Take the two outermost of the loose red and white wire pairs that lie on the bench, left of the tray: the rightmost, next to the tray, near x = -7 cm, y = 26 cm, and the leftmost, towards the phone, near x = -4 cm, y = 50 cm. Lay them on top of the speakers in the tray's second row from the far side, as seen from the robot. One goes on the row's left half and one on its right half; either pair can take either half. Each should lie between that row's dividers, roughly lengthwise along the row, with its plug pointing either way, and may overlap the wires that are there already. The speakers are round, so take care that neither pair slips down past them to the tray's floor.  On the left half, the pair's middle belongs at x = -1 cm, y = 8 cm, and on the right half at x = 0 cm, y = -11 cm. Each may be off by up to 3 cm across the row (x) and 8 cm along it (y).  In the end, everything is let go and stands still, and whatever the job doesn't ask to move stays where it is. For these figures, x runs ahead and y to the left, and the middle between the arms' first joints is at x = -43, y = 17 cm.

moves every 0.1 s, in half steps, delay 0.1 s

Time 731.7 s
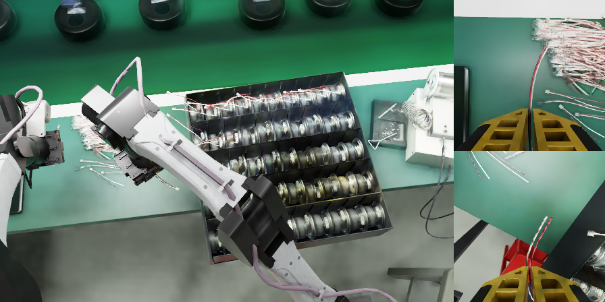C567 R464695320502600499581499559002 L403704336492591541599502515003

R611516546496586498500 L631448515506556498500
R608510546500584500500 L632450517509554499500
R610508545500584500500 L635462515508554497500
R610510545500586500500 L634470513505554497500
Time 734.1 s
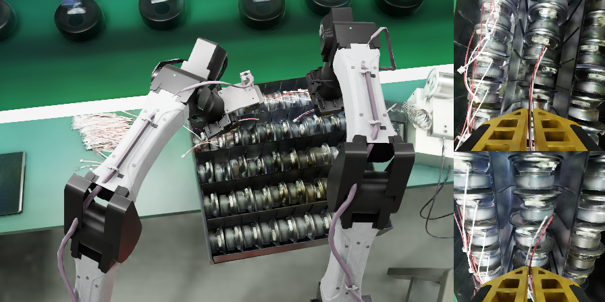C567 R546700359496600500520501402002 L500700353540590518536503407003

R507526507494508499500 L513520491493504497500
R507526507494506499500 L514520492493504497500
R506522505494506499500 L511518492493502497500
R505514504 L508514494
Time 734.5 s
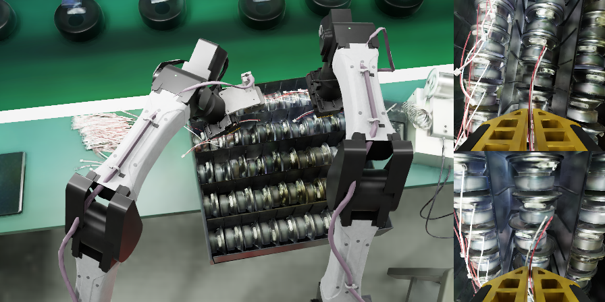C567 R547702359496600498518499402002 L501701352540590516535501406003

R504504502 L503506498
hold
hold
hold
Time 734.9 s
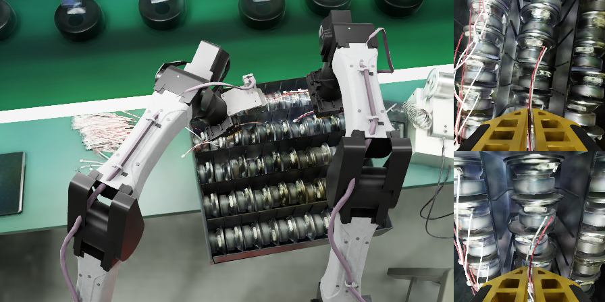C567 R547703359496600497516498401002 L502702352541590515534500406003

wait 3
R502512499 L507512503
R502526499 L515524507
R500538497 L520536508
R501548492 L522540507
R500542490 L512532504
R501538487 L503528500
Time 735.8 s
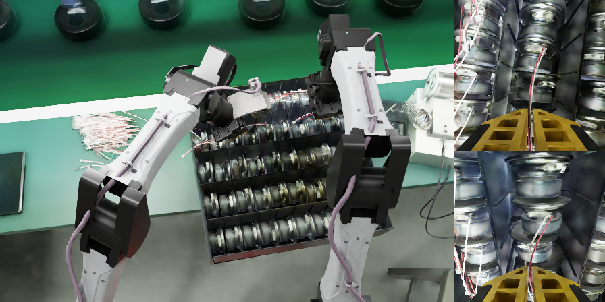C567 R547707360496600498516499401002 L505707353542590515534500406003

R502530489 L496526498
R502524489 L494526495
R500518490 L493522493
R500516490 L493520493
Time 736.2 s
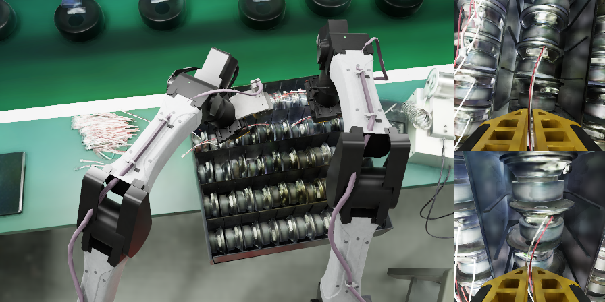C567 R547710360496600498516498401002 L506709354542589516534500406003

R500514490496498498506 L493518493
R501514492 L494514495
R501514492 L494514495
R500510493 L494512495
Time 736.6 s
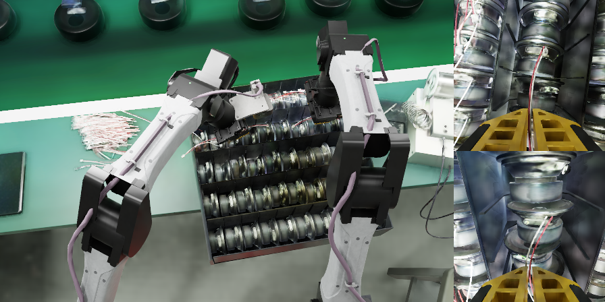C567 R547711359497600497516498401002 L506710353542589515534500406003

R499506496 L495510496
L496506498
L497502500
hold
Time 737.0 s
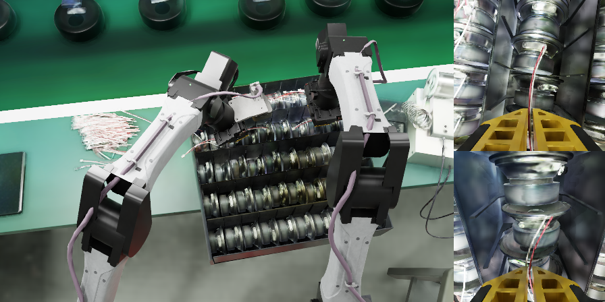C567 R547712359497600496516497401002 L505711353542590514535499406003

hold
hold
R500500500501500502514 L500498500503500500514
R500500500501500502513 L500498500502500499514
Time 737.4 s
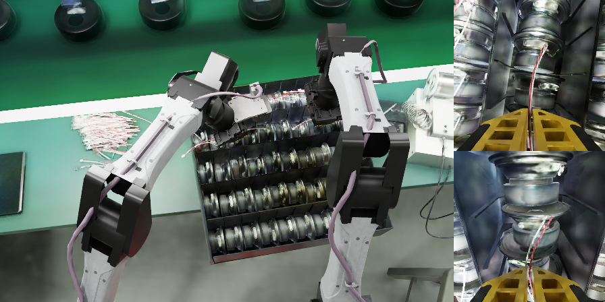C567 R547712359497600496516497401004 L505712353541590515535499406005

R499498498500500500507 L500496500500500500508
R498496501 L501490502
R498496501 L501490502
R498496501 L502490503
R498482501 L501476502
R498470501 L498464501
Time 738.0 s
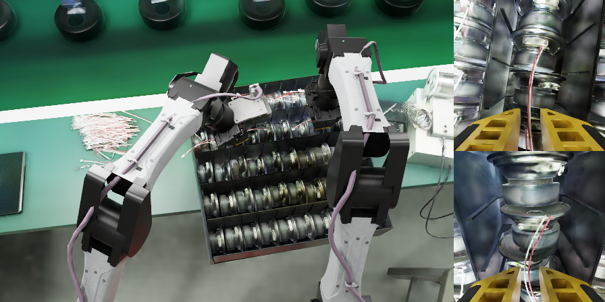C567 R547713359497600496516496401014 L505713352540590514535499406016

R488442501 L492436503
R481420504506500501500 L485414503508502497500
R464412498508500501500 L470402496509502496500
R448412493510500500500 L460390492513502494500
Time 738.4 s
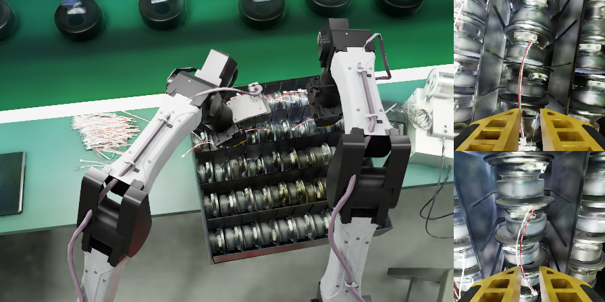C567 R547706357497600493516493402014 L503708349538592510535495406016

R445420488510502500500 L457394494514502492500
R453422492513504501500 L456410497513500494500
R470436499514504502500 L470444496508502494500
R482452503513504501500 L483470497504504495500
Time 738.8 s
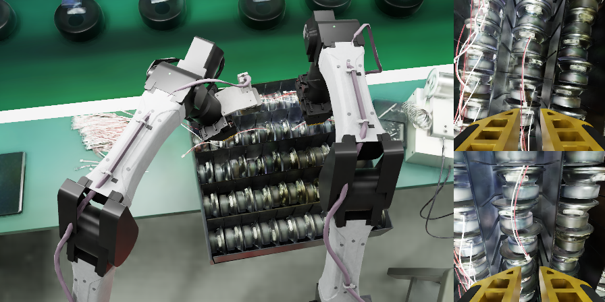C567 R540699354498600492517493402014 L498696348539591514535499407016

R488464504511504502500 L490482497
R490466503508504501500 L492482499
R490466503508502501500 L491482501
R488466504508502501500 L491482501
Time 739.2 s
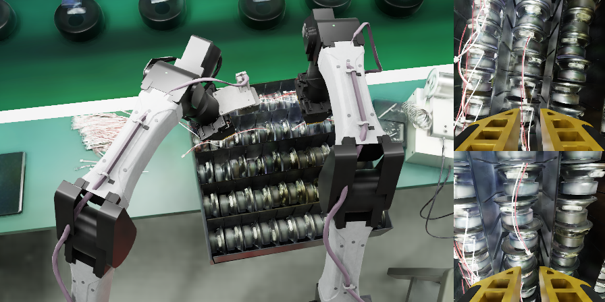C567 R540698354498600493516493402014 L498695348540591514535499406016

R491472504508502501500 L493482500
R494480502507502503500 L497484500
R497490500 L499486498
L499494498
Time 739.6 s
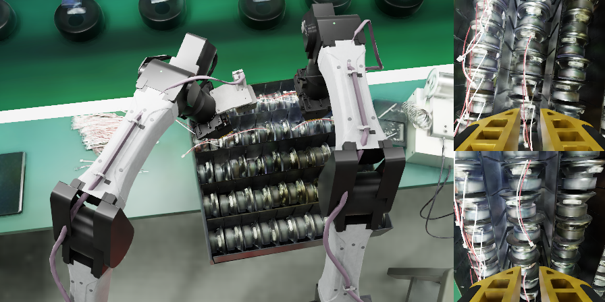C567 R539694354497600497516497401014 L497693348541590514534499406016

hold
R498504501 L499504498
R498504501 L499504498
R500504500 L499504498
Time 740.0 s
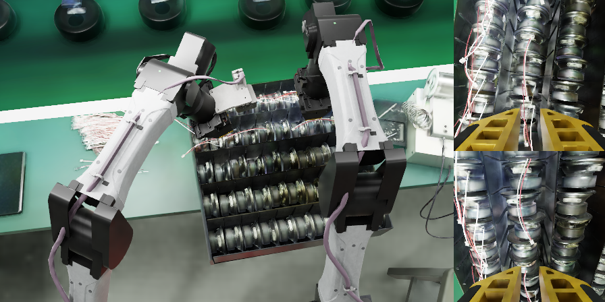C567 R538693354497600497515498401014 L497692348542590515534500406016

R500504500 L499504498
R500504500 L500504500
R502504499
R500504500
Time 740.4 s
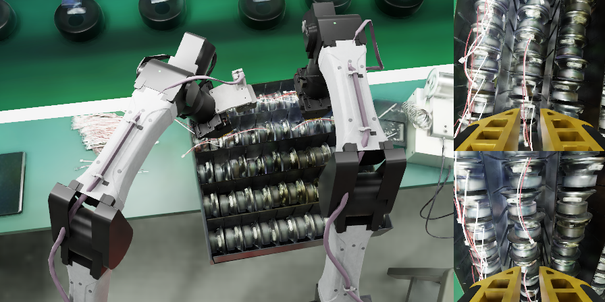C567 R538693354496600497515498401014 L497692348542590514534500406016

R502504499
hold
hold
hold
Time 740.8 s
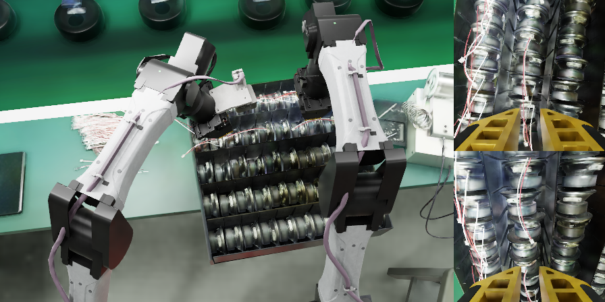C567 R538693354496600497515498401014 L497692348542590514534499406016

hold
hold
hold
hold
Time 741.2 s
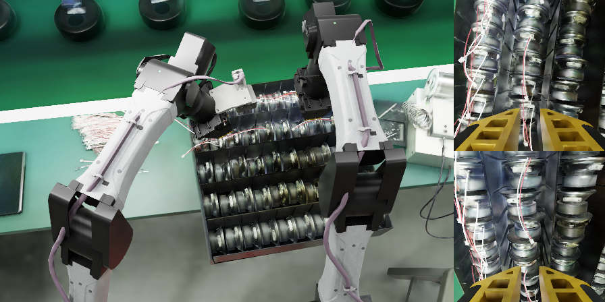C567 R538693354496600497515498401014 L497692348542590514534499406016

done
